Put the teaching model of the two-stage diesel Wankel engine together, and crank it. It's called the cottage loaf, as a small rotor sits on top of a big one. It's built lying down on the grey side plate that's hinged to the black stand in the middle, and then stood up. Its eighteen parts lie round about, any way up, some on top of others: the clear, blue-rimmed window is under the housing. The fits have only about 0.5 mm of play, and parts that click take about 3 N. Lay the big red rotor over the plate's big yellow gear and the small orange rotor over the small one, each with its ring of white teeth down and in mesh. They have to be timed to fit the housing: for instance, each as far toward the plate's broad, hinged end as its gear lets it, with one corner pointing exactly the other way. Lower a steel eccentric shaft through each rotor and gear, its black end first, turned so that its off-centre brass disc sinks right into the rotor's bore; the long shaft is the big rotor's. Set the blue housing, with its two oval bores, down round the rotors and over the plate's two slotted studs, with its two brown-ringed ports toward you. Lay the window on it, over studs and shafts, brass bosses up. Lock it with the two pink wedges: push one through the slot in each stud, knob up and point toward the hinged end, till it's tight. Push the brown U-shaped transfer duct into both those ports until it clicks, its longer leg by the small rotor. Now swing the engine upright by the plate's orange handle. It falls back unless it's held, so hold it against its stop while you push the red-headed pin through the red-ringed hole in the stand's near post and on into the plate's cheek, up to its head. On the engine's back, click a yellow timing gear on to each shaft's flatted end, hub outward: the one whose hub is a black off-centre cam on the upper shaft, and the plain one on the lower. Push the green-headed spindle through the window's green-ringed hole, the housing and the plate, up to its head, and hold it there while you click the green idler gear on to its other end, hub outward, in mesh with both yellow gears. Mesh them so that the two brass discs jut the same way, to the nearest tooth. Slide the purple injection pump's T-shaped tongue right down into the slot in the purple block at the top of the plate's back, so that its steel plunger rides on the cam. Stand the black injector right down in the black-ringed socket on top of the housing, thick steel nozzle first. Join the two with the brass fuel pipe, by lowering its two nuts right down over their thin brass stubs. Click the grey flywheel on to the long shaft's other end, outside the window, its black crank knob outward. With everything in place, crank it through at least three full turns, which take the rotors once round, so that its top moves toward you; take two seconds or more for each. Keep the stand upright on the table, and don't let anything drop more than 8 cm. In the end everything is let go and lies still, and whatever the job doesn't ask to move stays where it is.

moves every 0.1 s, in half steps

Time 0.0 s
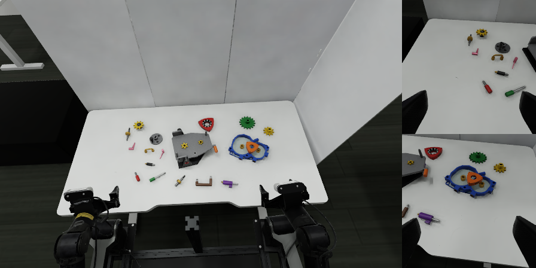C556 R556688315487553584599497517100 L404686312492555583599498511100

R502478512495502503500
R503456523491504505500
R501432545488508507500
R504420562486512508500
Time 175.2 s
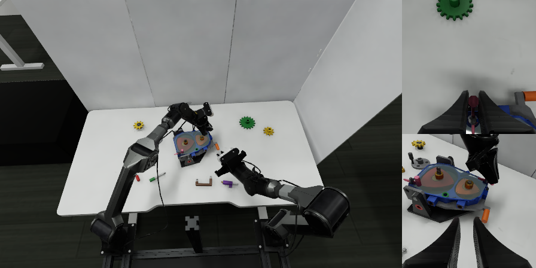C556 R510706356452544576581488558013 L504723402560579512524496403010

L502500495
L502500495
L501500493
L502500495
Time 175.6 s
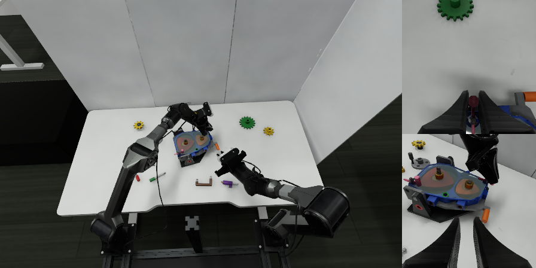C556 R510706356452544576581488558013 L504723402561579512524496403010

L502500495
L502500495
L503500496
L503500496
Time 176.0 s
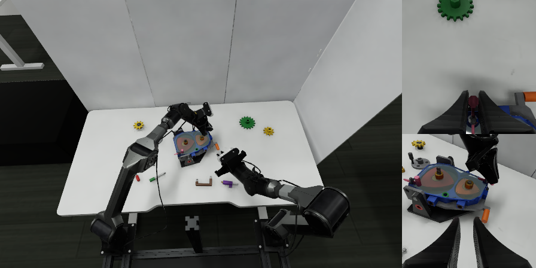C556 R510706356452544576581488558013 L504723402561579512524496403010

L502500495
L502500495
L501500497
L500500500
L500500500500500500514
L500500500500500500512
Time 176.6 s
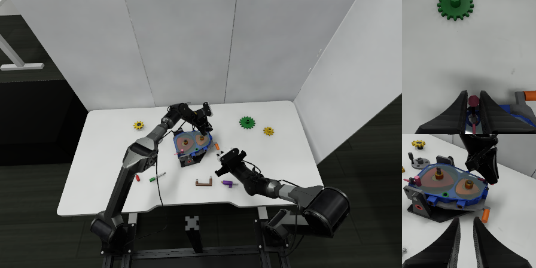C556 R510706356452544576581488558013 L503723402561579512524496403013

L502500499500500500509
L519492492
L526486493504502495500
L524486494504502495500
R533502510495510496500 L505470493
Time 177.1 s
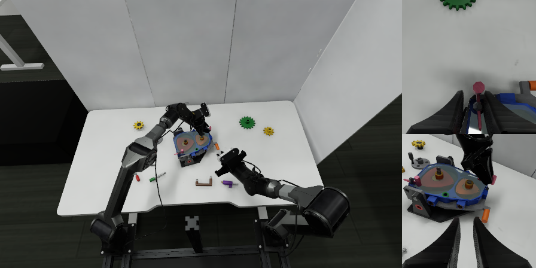C556 R510706356452544576581488558013 L500725402558581511525495403022

R563504520491520491500 L491452487
R604508521480530488500 L482442458497500504500
R630508518473536487500 L478440434493498508500
R631492502471532497500 L483460405491496516500
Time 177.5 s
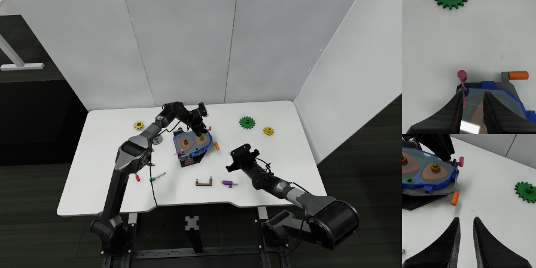C556 R528707359469554578589487544013 L496718395555583509525494403022

R619478488473526505500 L496484379491498521500
R582460479483514516500 L508504366493504524500
R553448476493504517500 L510512367495506525500
R527440479505494518500 L508518371499510523500
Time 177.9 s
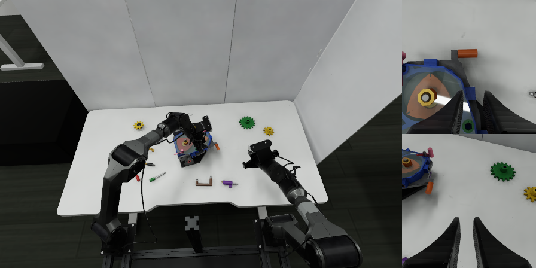C556 R544702357474559576594497535013 L496720373542591503523493403022

R514434483512492518500 L505522375502514521500
R501450490511492512500 L502528376505518522506
R495468496507494508500 L498534378505522522506
R493484499502496504500 L493536390504524520500
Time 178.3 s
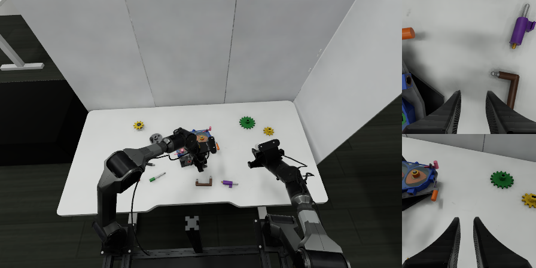C556 R545696355469554578593500537013 L495726352529596500512496401027

R494488501 L489538399503526519500
R494488501 L484536415504524516500
R494490501 L482532428503522514500
R496492500 L490516456502512508500
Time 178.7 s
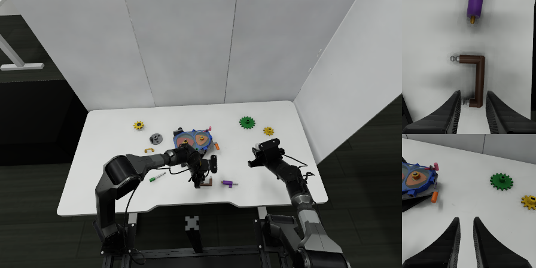C556 R545695356469554578593500537013 L491732338518598497498497400027

R497496499 L499502480504506503500
L503494494
L505492497
L505494497
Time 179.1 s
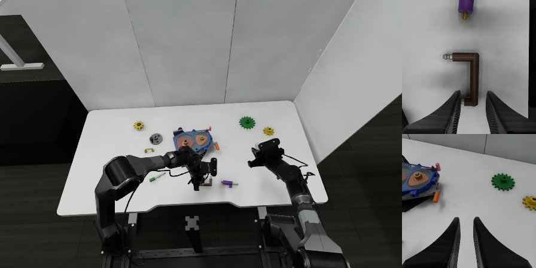C556 R545694355468554578593500538013 L491733337517598497496498400027

L504494495
L503496496
hold
hold
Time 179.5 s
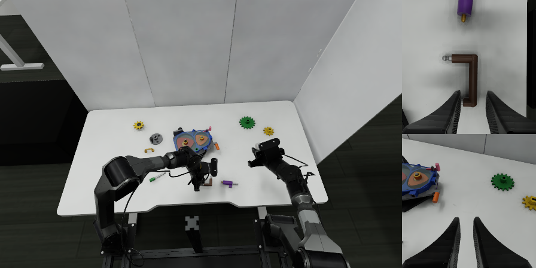C556 R545694355468554578593500538013 L491732336518598498496499400027

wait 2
L504516500
L507530501
L506534499
L504540498
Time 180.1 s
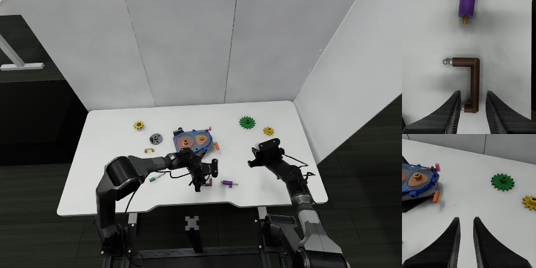C556 R545694355468553578593501537013 L492735337519598499496500400027

L503538496
L504534498
L504530498
L503528496
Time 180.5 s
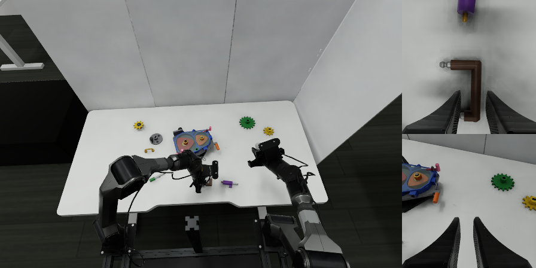C556 R545694355468553578593501537013 L493739337519598499497500400027

L503522496
L502524495
L503524496
L503520496
